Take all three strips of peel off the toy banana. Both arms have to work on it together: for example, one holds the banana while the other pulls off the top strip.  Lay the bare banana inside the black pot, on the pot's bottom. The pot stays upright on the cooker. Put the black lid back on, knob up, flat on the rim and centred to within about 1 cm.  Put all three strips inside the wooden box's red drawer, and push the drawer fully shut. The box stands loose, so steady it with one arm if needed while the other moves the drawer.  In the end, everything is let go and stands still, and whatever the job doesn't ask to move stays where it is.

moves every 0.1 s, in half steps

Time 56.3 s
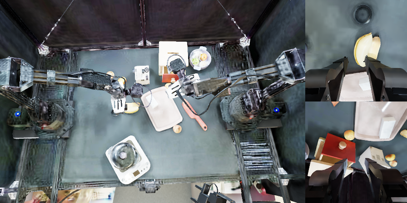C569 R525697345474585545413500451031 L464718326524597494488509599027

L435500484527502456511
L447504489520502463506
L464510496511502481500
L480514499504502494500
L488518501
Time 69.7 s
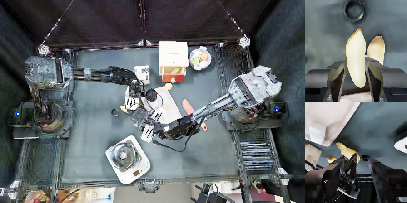C569 R490712309454578543448516416043 L470730327489595472499528596022

L463488446501486510490
L460490433501478512490
L473494448503452514490
L486498467505432516490
L493504480507420520490
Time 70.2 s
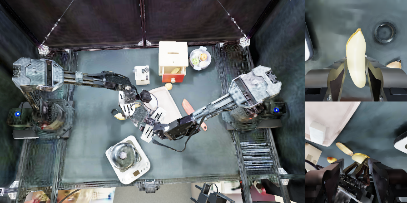C569 R490712309454578543448516416043 L465727318489595471462523590022

L495504484505418520490
L497504486505418520490
L497504486503416520490
L497504488503416520490
L497504488501416520490
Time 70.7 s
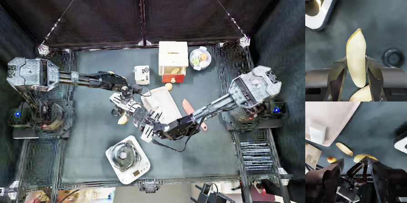C569 R490712309454578543448516416043 L466727316496595469411511545022

L497506490501416522490
L497506490499416522490
L506508496499416522490
L516510501499416522490
L524514506497416522490
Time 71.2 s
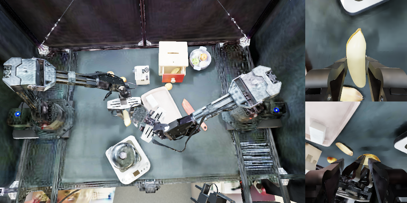C569 R490712309454578543448516416043 L468726315502595468403495478022

L528516508495416522490
L531516512493416520490
L533518512493414522490
L531518510493424520490
L528518506493434518490
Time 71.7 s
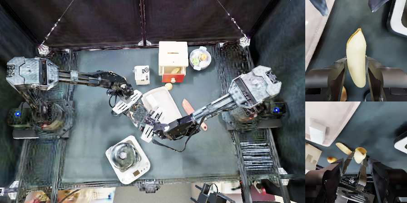C569 R490712309454578543448516416043 L476727317511594468438481424022

L516516503493462512490
L504516500496484506490
L498516500498496504490
L496516498
L496516498
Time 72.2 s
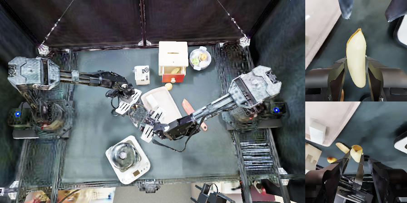C569 R490712309454578543448516416043 L478727318513594468447479418022

L494516498
L494516498
L494516498
L494516498
L494516498
L496514498
L496508498
L498504498
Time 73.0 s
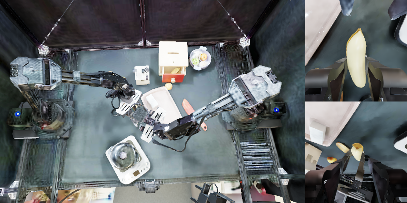C569 R490712309454578543448516416043 L477729318511594468448478418022

hold
L498504498
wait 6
R491516509493502508500
R485534517487504517500
R482552527479504521500
R482564535477504521500
R482564533483504511500
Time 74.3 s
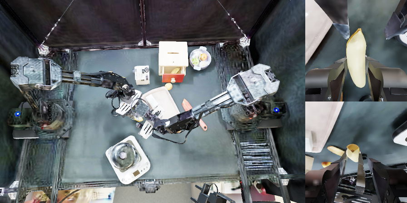C569 R485718312443575534445495417043 L477729318511594467448478418022

R484564529492502503500
R487556521
R491550517
R493540516
R491532513
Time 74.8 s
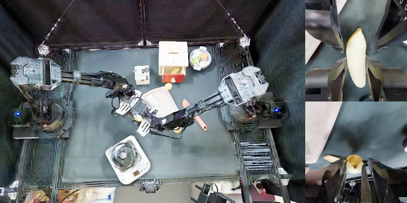C569 R482726315442575532445493417043 L477729318511594467448478418022

R495522510
R497516510
R499512508
R501514508
R501512508
R501512508
R501512508
R501512508
R501512508
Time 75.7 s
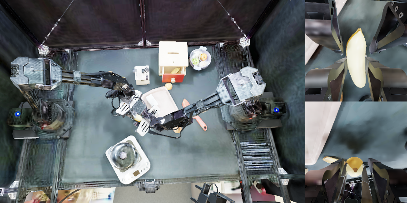C569 R481727315442575532445493417043 L477729318511594467448478418022

R502510506
R502506504
hold
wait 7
R498498500
R498498500500500500476
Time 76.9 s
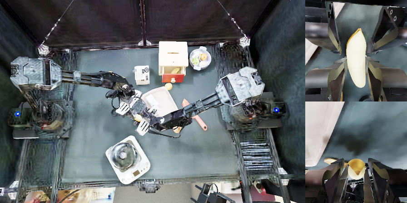C569 R481728316443576532444493417039 L477729318511594467448478418022

R500498500500500500476
R500500500500500500487
R502500502500500500492
R502500502500500500492
R502500502500500500492
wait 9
R502500500500500500505
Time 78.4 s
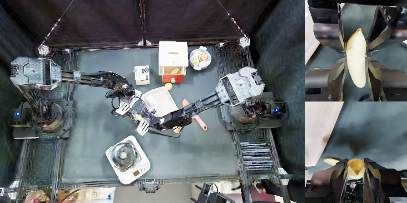C569 R481728316443576532444493417028 L477729318511594467448478418022

hold
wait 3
L498492502
L494482506
L491474507
L491468507
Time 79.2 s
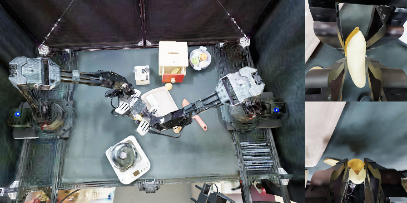C569 R481729316443576532445493417028 L476727318511594467448477418022

L495474508
R498496498 L500484506
R498496498 L500490506
L504490506
R496496500 L504490506
R496496500 L502490506
R498496498 L504490506
R498496498 L504490506
L504490506
R498496500 L504490506
R498496498 L504490506
R498496500 L502492504
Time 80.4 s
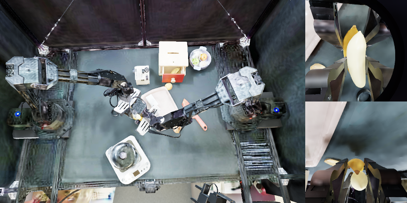C569 R482729316443576532444493417028 L476725318511594467448477418022

L502494504
L502496502
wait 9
R498500500500500500490 L485490509
L471482520
L444478504506508500490
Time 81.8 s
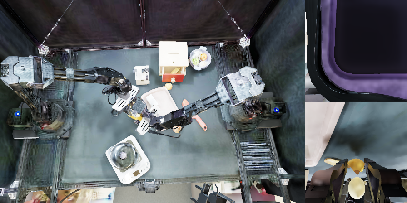C569 R481728316443576532444493417028 L473722321512594468448479417022

L421482483510516501490
R506492496 L411490450516528499490
R510484495 L408496428520536497490
R517480491 L407500418520542493490
R519480489 L407500418521544491490
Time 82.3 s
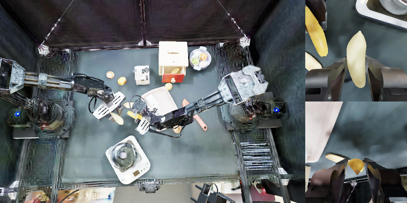C569 R482725316443575532444492418028 L456717310511597478431492428022

R517492489 L420504433517538489490
R513500491 L432506443515534491490
R510506493 L456510467508522497490
R510508495 L475514484504512502490
R508506495 L486516495502504504490
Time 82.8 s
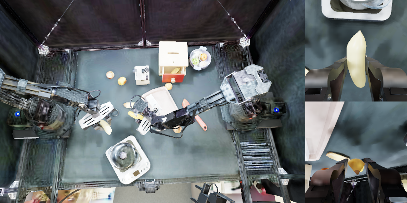C569 R483724316443575532444492418028 L447715301515597483419502441022

R508506495 L488516497
R508506495 L490514497
R508506495 L490516499
R508506495 L490516497500502506490
R508506495 L490516497500502506490
R504504494 L490516497502502506490
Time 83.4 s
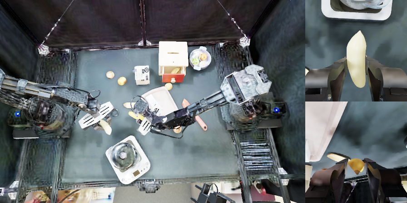C569 R483724316443576532444493418028 L446715302515597483419502441022

R502502496 L490516497502504506490
L490516497502504506490
L490514497
L490514497
L492516497
L492516497
L492514497
L492514497
L492516497
L492514497
L492514497
L492514497
L492514497
L492514497
L492514497
L492510497
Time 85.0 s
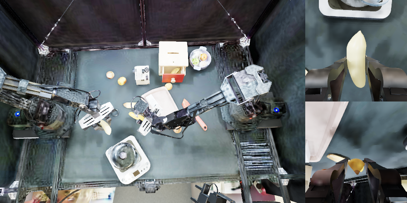C569 R484724315443576532444493417028 L446717302513598483419501441022

L496506498
L496504498
L496504498
R515488521500514494490 L496504500
R531474540499526490490 L496504500
R553452572491544479490 L496504500
R568438597486560473490 L496504500
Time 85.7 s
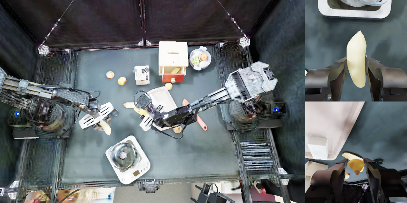C569 R491720322457581539431498428028 L446717301513598483419501441022

R577430615474570468490 L496504500
R581430613464572466490 L498504500
R577430605452568467490
R576432599444564470490
R568434593437558478490
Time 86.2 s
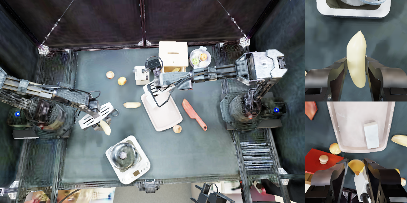C569 R509705346498597522405506469028 L445717302513598483419501442022

R564436588433554484490
R561438582430546493490
R557438580430542499490
R542456563444532504490
R529472548455524507490
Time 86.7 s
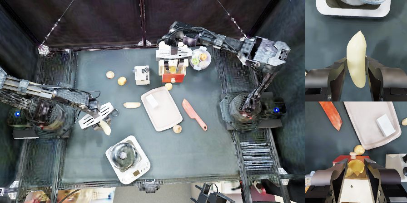C569 R523694364503597475400503499028 L445717302512598483419500442022

R511494523472512504490
R499500510486504503490
R494504504
R494504504
R494504504
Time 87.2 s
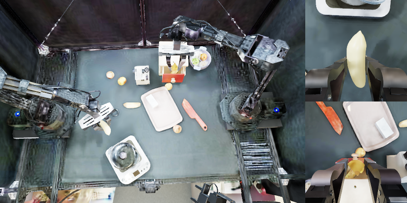C569 R524693365501594467400501501028 L445717301512598483419500442022

R496506504
R494506504
R494504504
R496504506
R496506504
R496506504
R496504506
R496504506
R496506504
R496506506
R496504506
R496506504
R496506504
R496504506
R496504506
R496506504
R494506504
R496506504
R496506504
R496504506
R495520512
R495538518
R496550528
R500554534
R502554534506504496490
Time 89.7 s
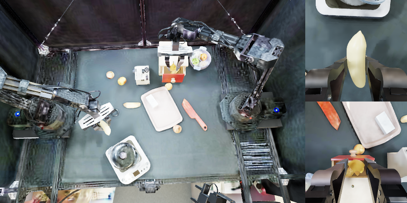C569 R524699369500595468400501500028 L445717301512598483419500442022

R502552532514504497490
R500552526528502498490
R499554520536502498490
R497546510540500499490
R498538504538498500490
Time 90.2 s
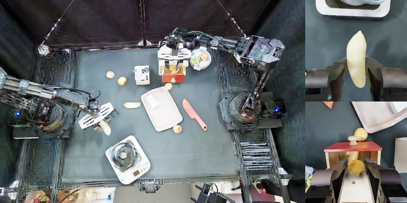C569 R524709374502600491400502502028 L445717301512598483419500442022

R498530504530498500490
R498526504522498501490
R500518504512500501490
R500510502
hold
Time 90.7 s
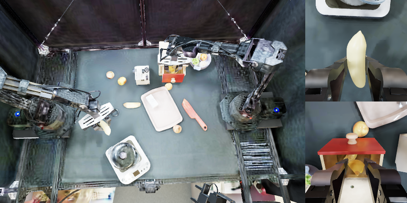C569 R524713375501600503400501501028 L445717301512598483419500442022

hold
hold
R498506500
R500514502
R500518500
R502522500502500498490
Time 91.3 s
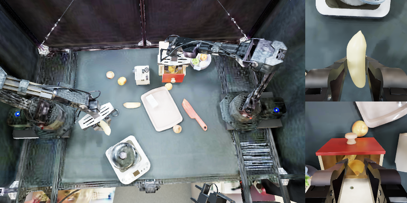C569 R524714375500600504400500502028 L445717301512598483419500442022

R502520500
R500516498
R500512498498500498514
R502512498498500498512
R502512498498500498507
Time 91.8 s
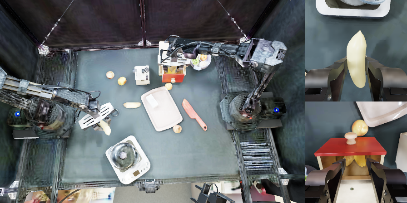C569 R524715375500600505400500502038 L445717301512598483419500442022

R502512498
R500512498
R500510498
R500510498
R500510498
R500490498
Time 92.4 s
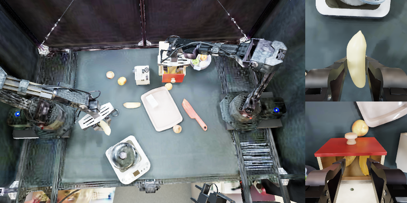C569 R524715375500600505400500502038 L445717301512598483419500442022

R500470496
R488446475502486502500
R475430456505470508500
R449456427513436519500
R430488409518412527500
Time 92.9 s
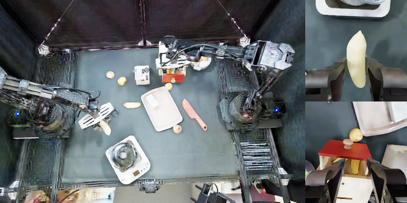C569 R519707366493599509403496476038 L445717301512598483419500442022

R422514399524398530500
R423520395526396530500
R423522393528398530506
R421522393528400530506
R419522392530402532500
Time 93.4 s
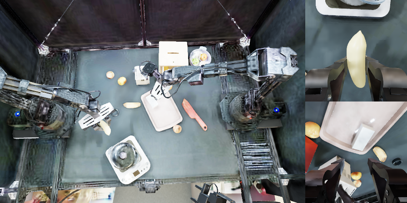C569 R502711342462592511453491412043 L445717301512598483419500442022

R419530392532404532500
R433546427523436522500
R444554464511468511500
R466540494504490504500
R480518503
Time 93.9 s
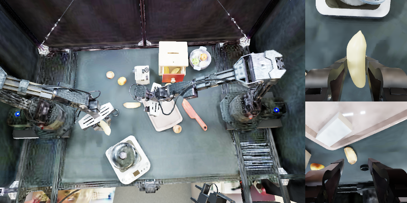C569 R491719330449586506490500401043 L445717301512598483419500442022

R486502503
R490500503
R490500503
R490500503
R492498503
R492500503
R492500503
R492500503
R492500503
R492500503
R494500504
R496498502
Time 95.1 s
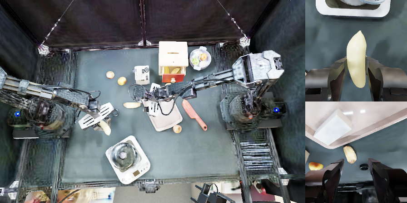C569 R489719330448585505490500400043 L445717301512598483419500442022

hold
R498498504
hold
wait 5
R480516505500492498500
R459530509500486498500
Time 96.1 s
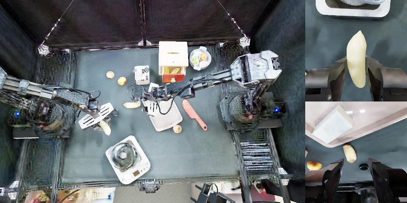C569 R487721331448585504494501400043 L445717301512598483419500442022

R443546516498482498500
R433550520498482500500
R451554521496488502500
R469554516496494502500
R485544511
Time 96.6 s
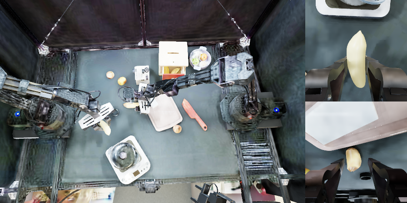C569 R477733335449586498506501400043 L445717301512598483419500442022

R494532506
R496514500
R498504500
hold
hold
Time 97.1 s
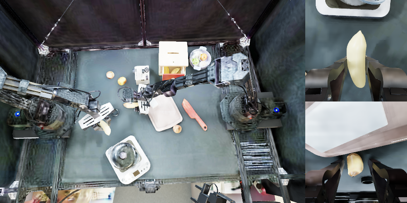C569 R476735335448585497505500400043 L445717301512598483419500442022

hold
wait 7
R502502500500500500475
R500502498500500500475
R502502496500500500486
R502502494500500500493
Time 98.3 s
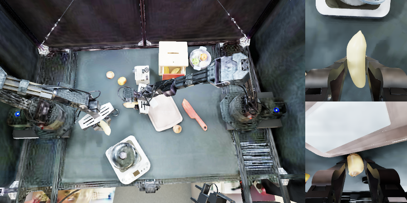C569 R476735336448585497505500400026 L445717301512598483419500442022

R502502494500500500493
R502502494500500500493
R502502494
R502502494
R502502494
R502502494
R503482488
R503462484
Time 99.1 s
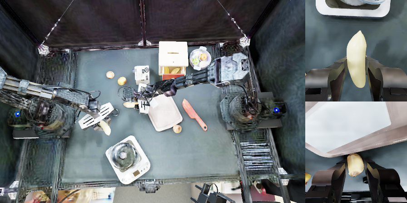C569 R476735336448586498504500400026 L445717301512598483419500442022

R512432475
R518408465
R527406462
R529414462
R520442473
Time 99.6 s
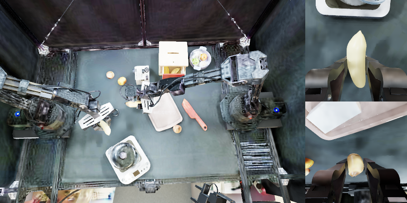C569 R481721332449586498504500400026 L445717301512598483419500442022

R509466483
R501482488
R499484490
R499484490
R499484488
R499484490
R499486490
R499484490
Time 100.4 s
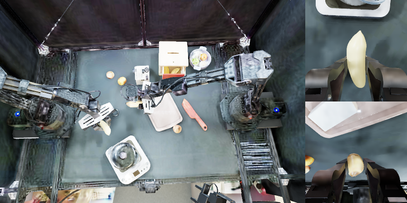C569 R482719331449586498504500400026 L445717301512598483419500442022

R499488492
R498490494
R498492494
R498490494
R498490494
R498490494
R498490494
R498490494
R498494494
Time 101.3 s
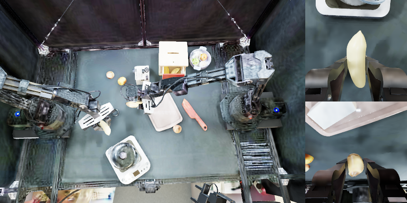C569 R482718330448585498505500400026 L445717301512598483419500442022

R498498494
R500498498
hold
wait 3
R506472504496506502490
R513446511494510504490
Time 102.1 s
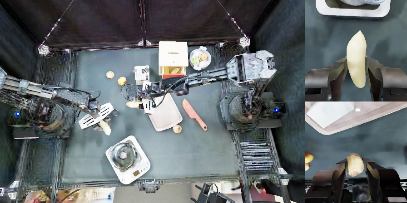C569 R483715330447585498503499400026 L445717301512598483419500442022

R523398520487520509504
R532368532483530511500
R553366552472546502490
R570380565464558492490
R581422573455570477504
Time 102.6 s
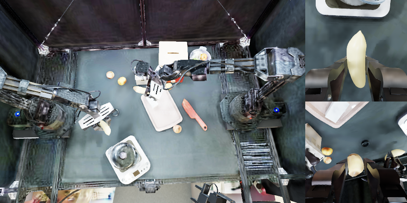C569 R494690337447585498471480406026 L445717301512598483419500442022

R587454578452574467500
R587490576451576455490
R585506576451578451490
R584518572453576447504
R582528567454576443500
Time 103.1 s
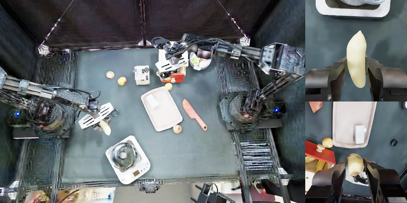C569 R515688352476596488416473453026 L445717301512598483419500442022

R580530565454576441490
R578530565454576439490
R558544558465556454504
R539560551474536468500
R517564541485518483490
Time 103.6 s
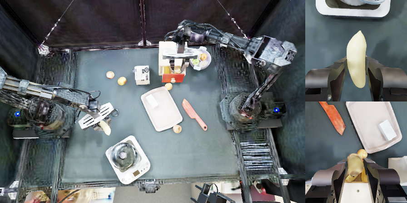C569 R528696364499595468400499499026 L445717301512598483419500442022

R508564539493508491490
R502558538498504496504
R502554538
R504550534502500496490
R506548532506500496490
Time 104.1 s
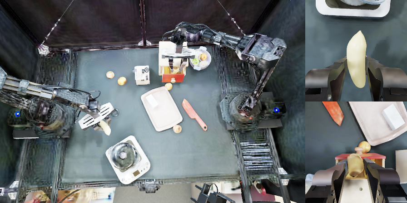C569 R528705371500595469400500501026 L445717301512598483419500442022

R506544524512500497504
R507542520516500497500
R505530512512500497490
R502516504
R502508500500500498504
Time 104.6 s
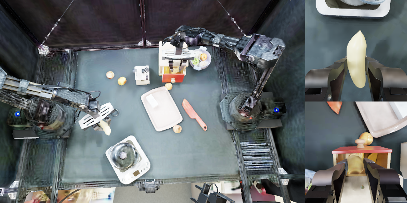C569 R528711374500597477400501502026 L445717301512598483419500442022

R502506500
R502506502498500498490
R502506500
R502506500500500498504
R502506502
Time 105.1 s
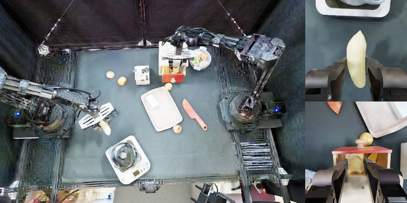C569 R528711374500597477400501502026 L445717301512598483419500442022

R502506502498500498490
R502506502
R502506500498500498504
R502506500
R502506500500500498490
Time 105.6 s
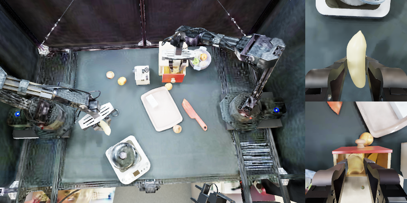C569 R528711374500597477400501502026 L445717301512598483419500442022

R502506502
R502506502498500500504
R502506500
R502506500498500498490
R504506500
